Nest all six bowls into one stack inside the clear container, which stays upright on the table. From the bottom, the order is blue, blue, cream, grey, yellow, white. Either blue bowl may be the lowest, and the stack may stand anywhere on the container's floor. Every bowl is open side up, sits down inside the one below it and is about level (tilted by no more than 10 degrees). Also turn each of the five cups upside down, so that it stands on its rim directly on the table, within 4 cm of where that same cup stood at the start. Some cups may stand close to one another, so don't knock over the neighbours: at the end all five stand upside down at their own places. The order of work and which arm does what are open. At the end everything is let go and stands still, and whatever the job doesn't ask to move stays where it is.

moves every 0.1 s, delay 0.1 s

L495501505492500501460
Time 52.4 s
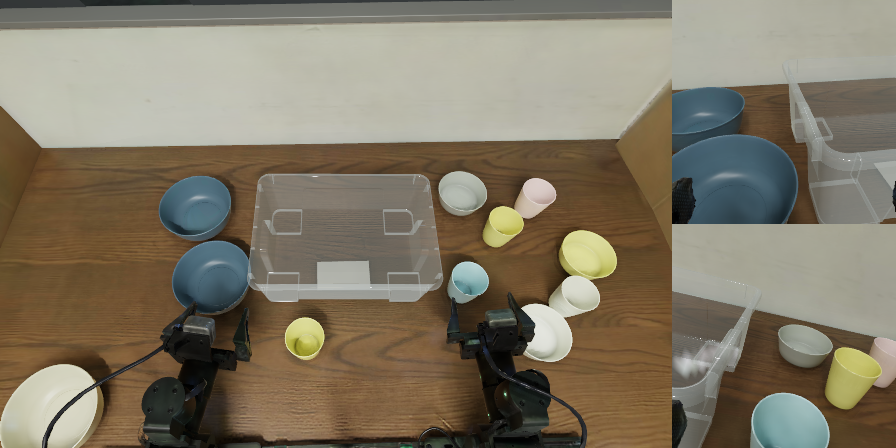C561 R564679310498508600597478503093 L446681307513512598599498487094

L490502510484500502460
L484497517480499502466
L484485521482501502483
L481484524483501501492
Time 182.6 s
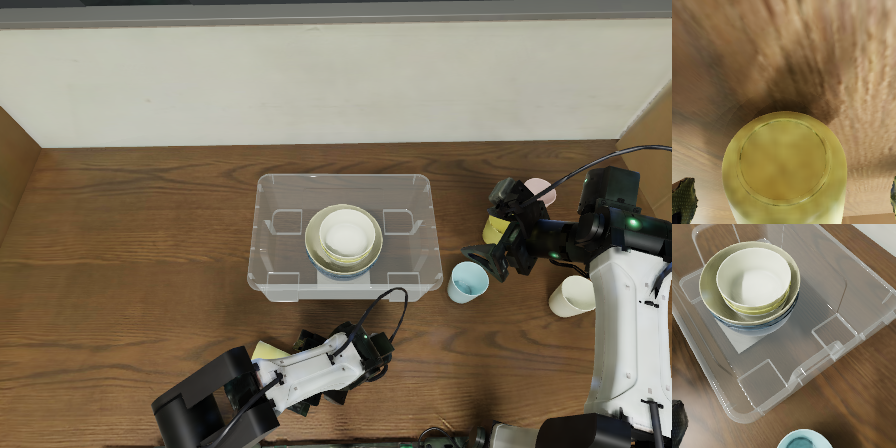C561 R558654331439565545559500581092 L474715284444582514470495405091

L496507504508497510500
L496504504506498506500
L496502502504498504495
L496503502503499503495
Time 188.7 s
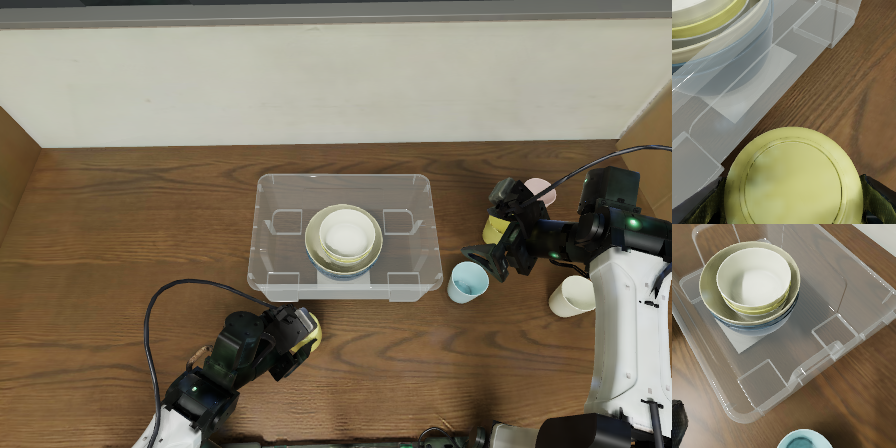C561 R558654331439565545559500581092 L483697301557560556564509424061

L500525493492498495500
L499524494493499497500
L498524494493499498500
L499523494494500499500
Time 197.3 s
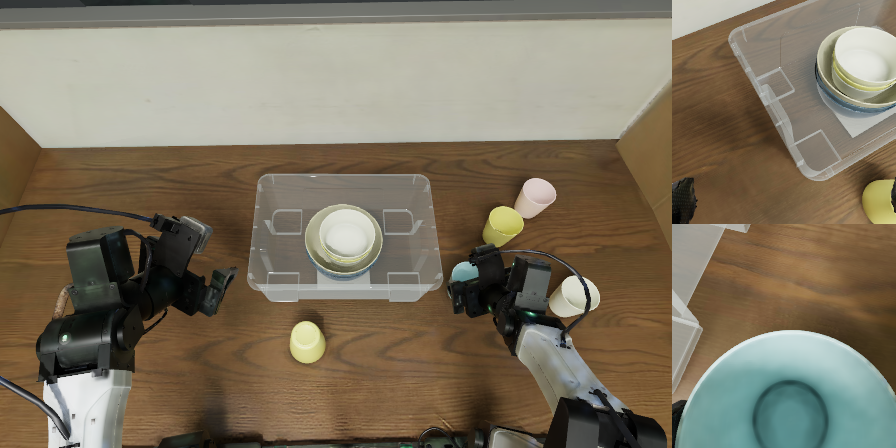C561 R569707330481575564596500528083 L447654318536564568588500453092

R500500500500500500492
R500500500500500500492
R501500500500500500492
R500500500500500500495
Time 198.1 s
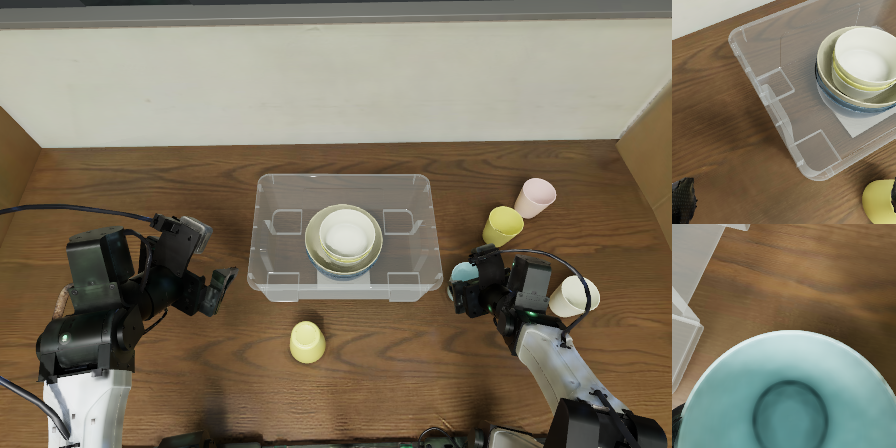C561 R568707329481576563596501528077 L447654318536564568588500453092

R503440511508500498500
R502442506506500498500
R501444504504500499500
R502448505503500499500
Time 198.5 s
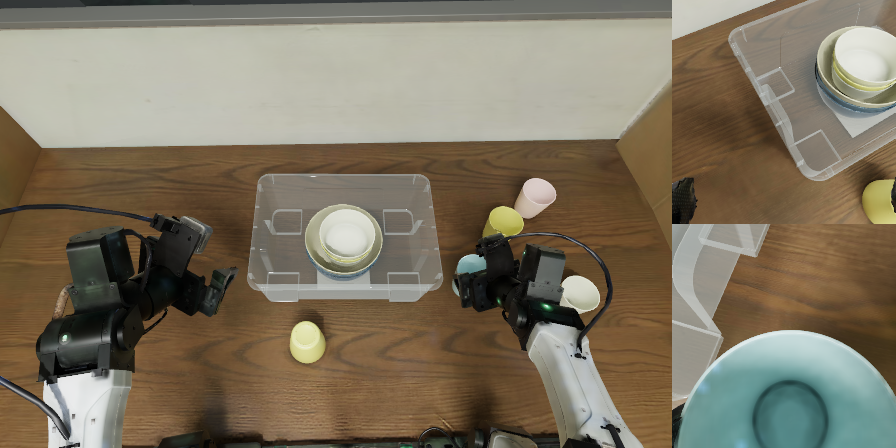C561 R568694329481576562596501528077 L447654318536564568588500453092

R502451505503500499500
R502464506504500499500
R502473506506500499500
R502480505505500499500
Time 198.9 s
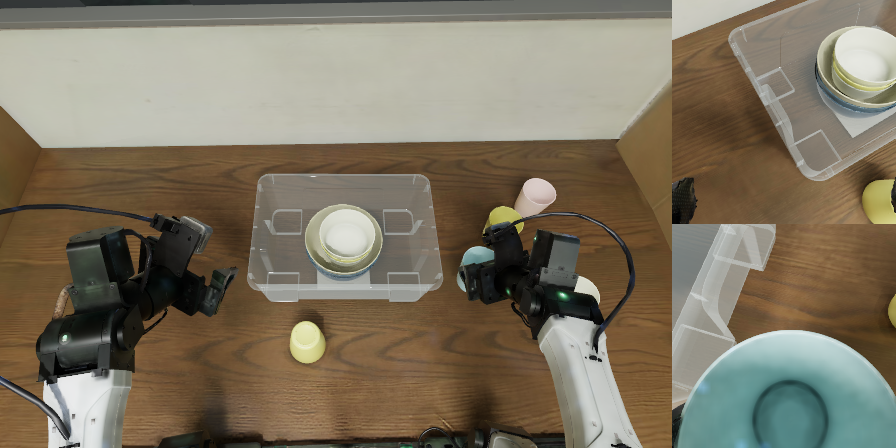C561 R568686329480577560596502528077 L447654318536564568588500453092

R502481504505500499500
R502481504505500499500
R502481505505500499500
R501484504504500499500
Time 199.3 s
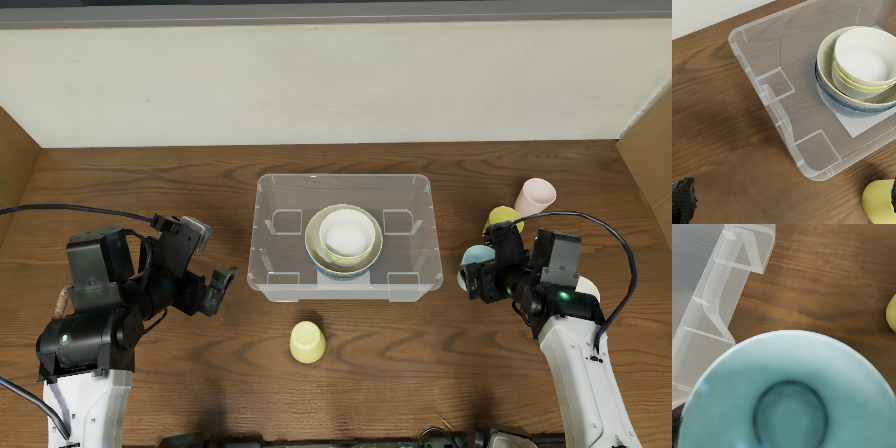C561 R568684329480577561596502528077 L447654318536564568588500453092

R501490502
R500497500
hold
hold
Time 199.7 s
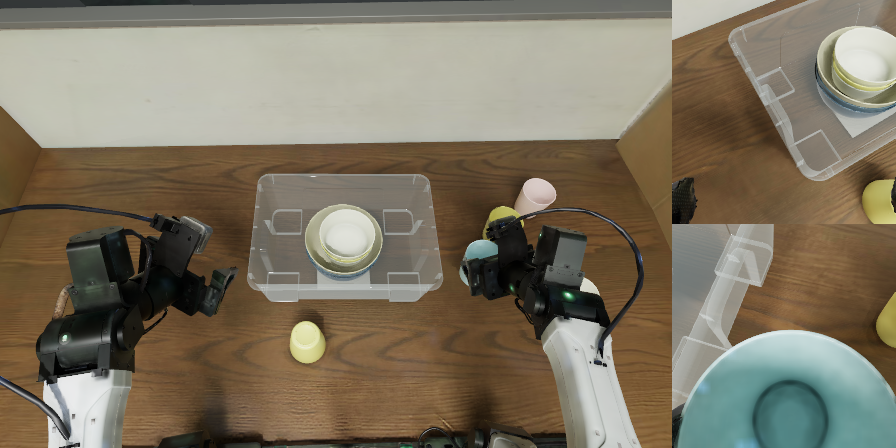C561 R568681330481575563596500528077 L447654318536564568588500453092

hold
R509505496495498494500
R517511492489497489500
R523515492486495484500
R528521492484494481500
R528523490482492479500
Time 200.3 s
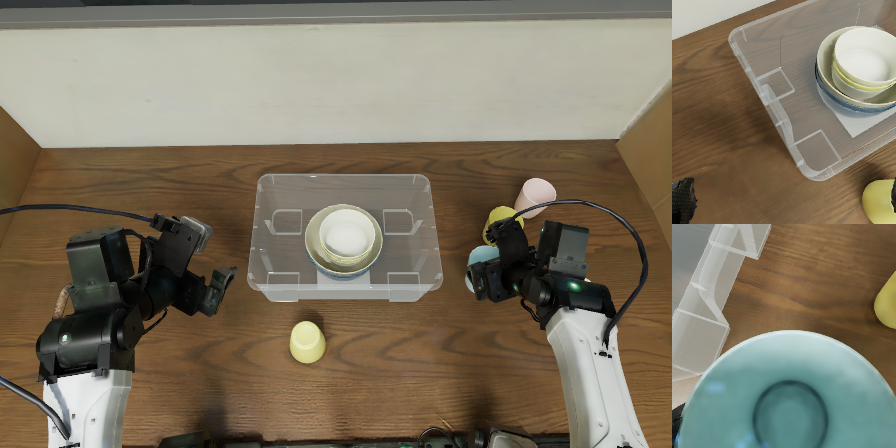C561 R571683327485583554595497532077 L447654318536564568588500453092

R527522489482492479500
R527521488481491479500
R527521487481491479500
R527522487480491479500
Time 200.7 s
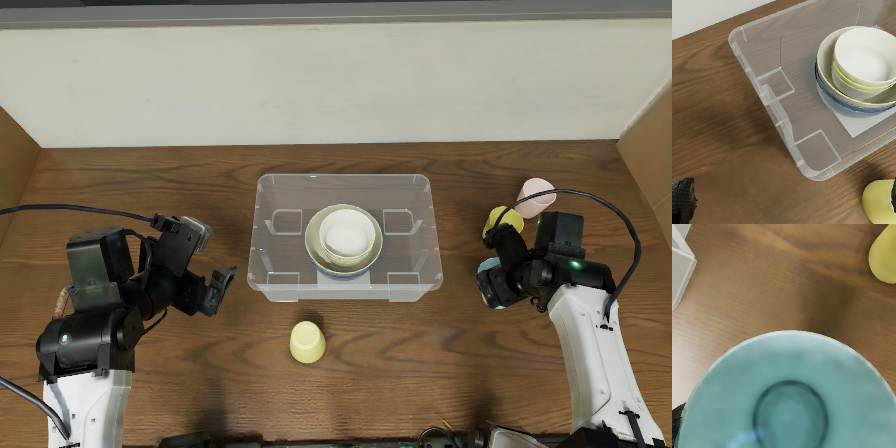C561 R578688323497593536590487541077 L447654318536564568588500453092

R527522485479491480500
R525521484478491481500
R524520484478491481500
R523520484477490482500
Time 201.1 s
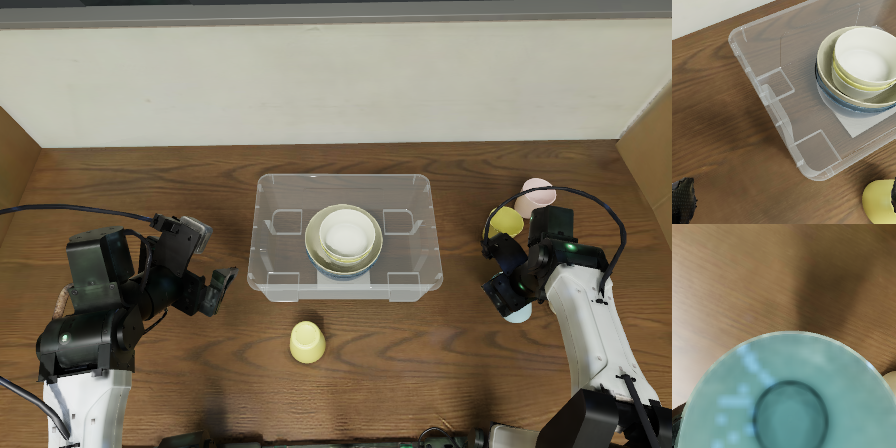C561 R584693319510598517584482551077 L447654318536564568588500453092

R523520483476490482500
R522519483476490483500
R522519482476490483500
R521518482476490484500
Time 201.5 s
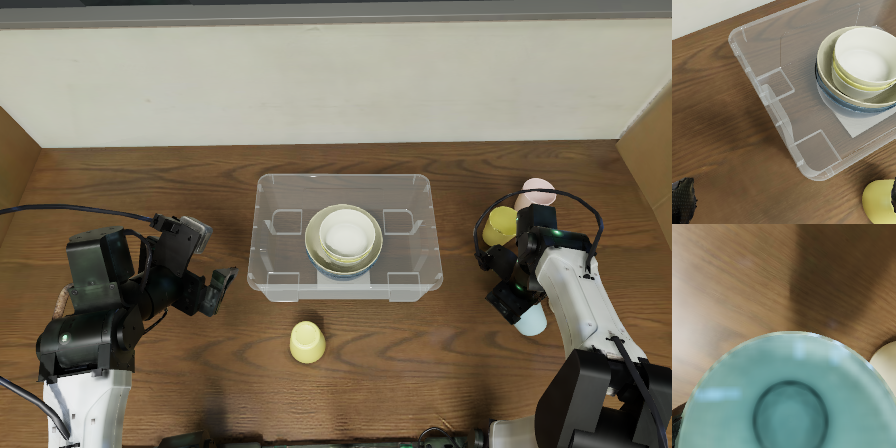C561 R590699314524597497577483561077 L447654318536564568588500453092

R521517481475490484500
R520517481474490485500
R520516481474489485500
R518517483476489487500
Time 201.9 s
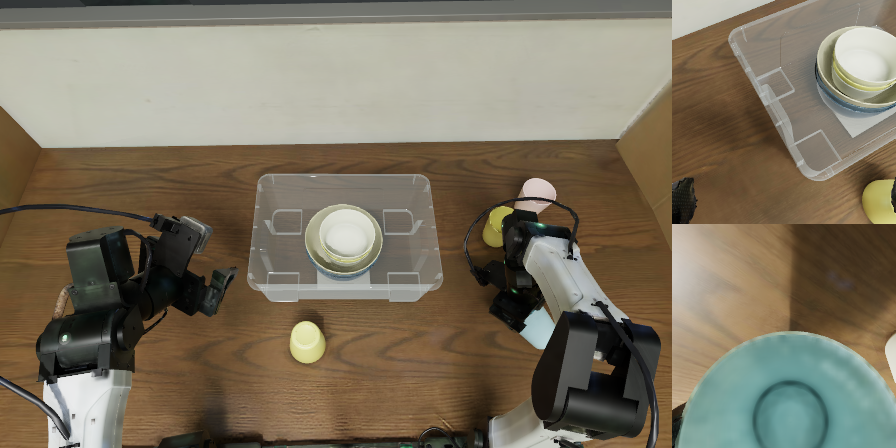C561 R595704309536590476571490570077 L447654318536564568588500453092

R516517485478490488500
R513515486482492490500
R509514489486493493500
R506513491490494495500
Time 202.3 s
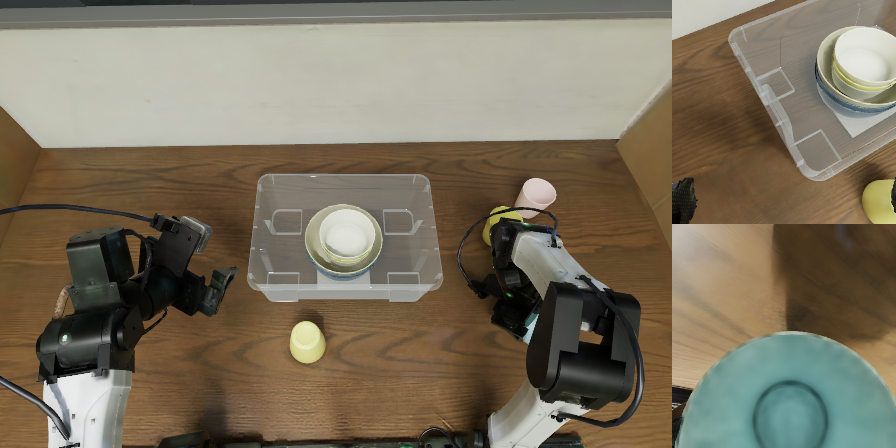C561 R598709306546582465566496575077 L447654318536564568588500453092

R504515491491495496500
R503516491491495496500
R502516489491496497500
R502516488491496497500
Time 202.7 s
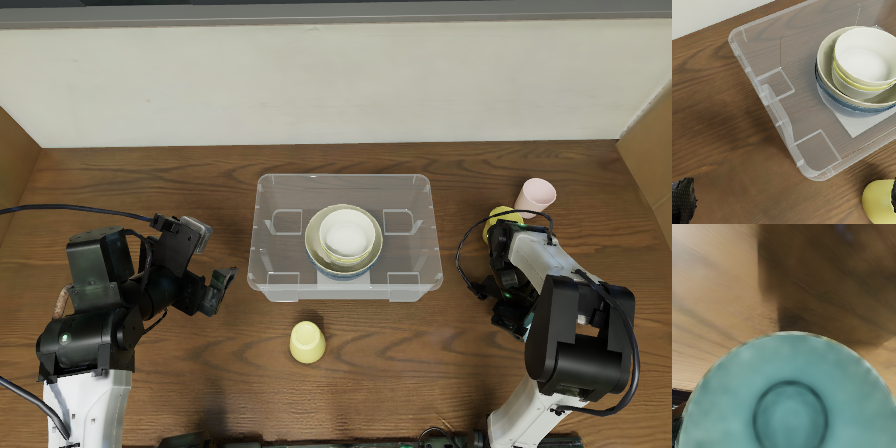C561 R599711306548580464565495576077 L447654318536564568588500453092

R501516488492496498500
R501515487492496498500
R501512487492496498500
R501510487491496498500
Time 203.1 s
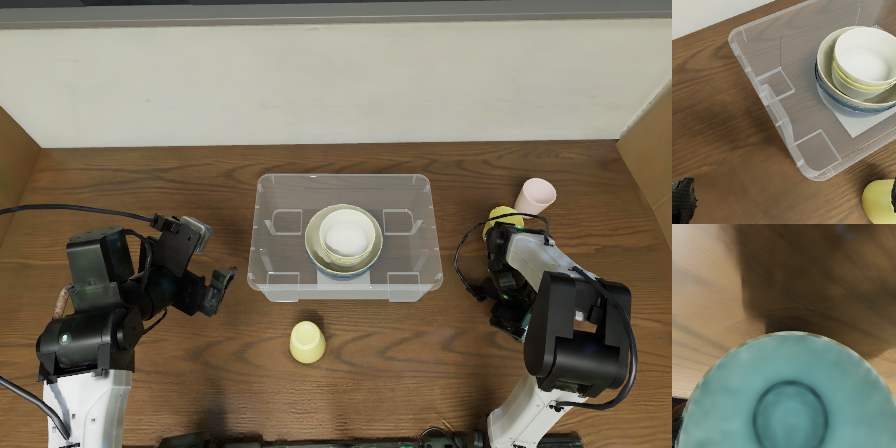C561 R600713306548580464565495576077 L447654318536564568588500453092

R501510488492496498500
R501509488492496498500
R501509488492496498500
R501507490493497498500
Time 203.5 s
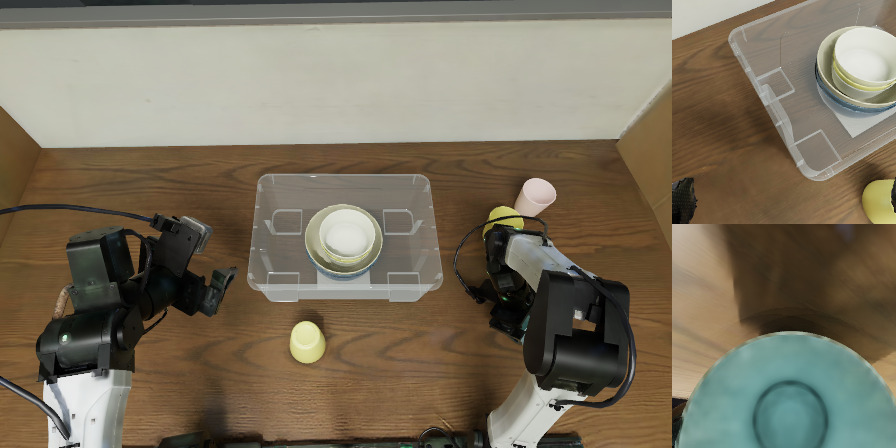C561 R600714305549579463564497577077 L447654318536564568588500453092

R501503495496498499500
R501501498
hold
hold
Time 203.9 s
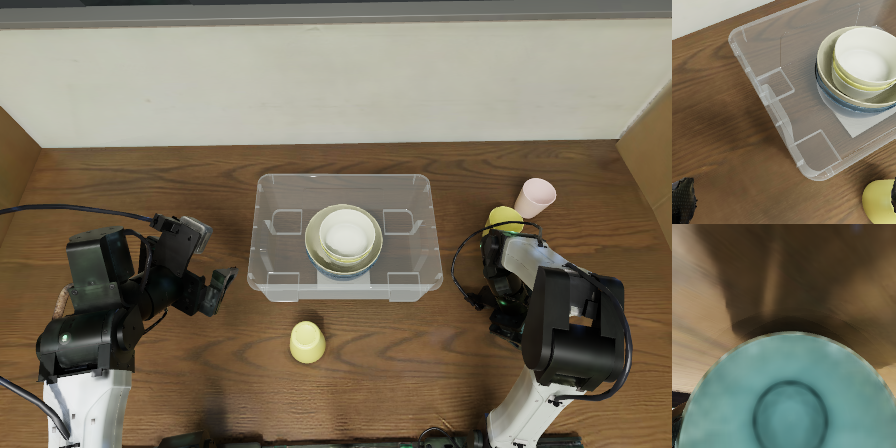C561 R600716303551576460562500579077 L447654318536564568588500453092

hold
hold
R500500500500500500514
R500500500500500500514
R499500500500500500509
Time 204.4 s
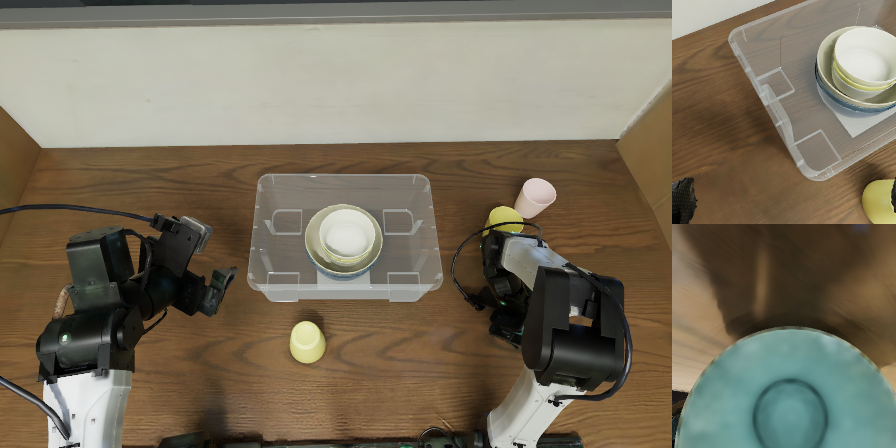C561 R600716303551576460562500579087 L447654318536564568588500453092

hold
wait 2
R503486499507501506500
R506471498513501511500
R506461498518501517500
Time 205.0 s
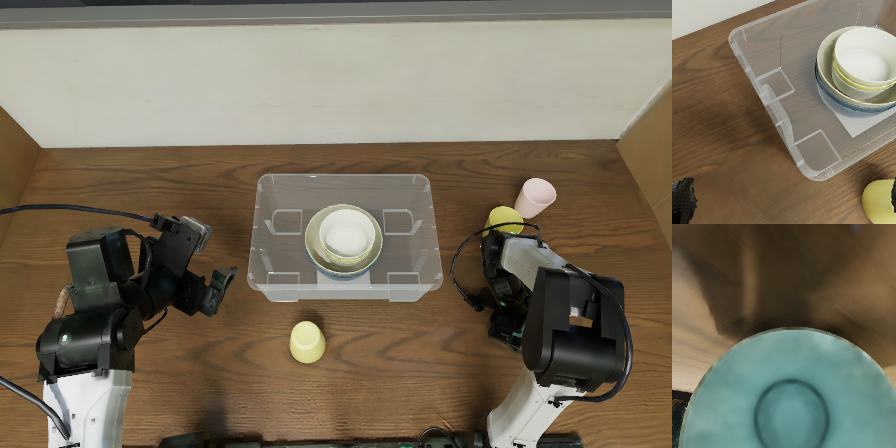C561 R600715303550577461561500579091 L447654318536564568588500453092

R505460498520500520500
R501470496517498523500
R498476495516497524500
R497486498516496525500
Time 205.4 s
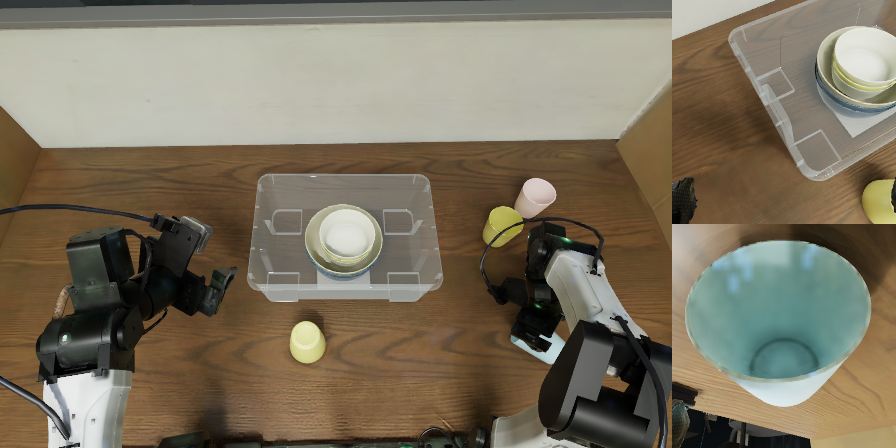C561 R604703301535591476564496577091 L447654318536564568588500453092

R496491501518496524500
R496495503519496524500
R495497503520496524500
R494497505517519517500
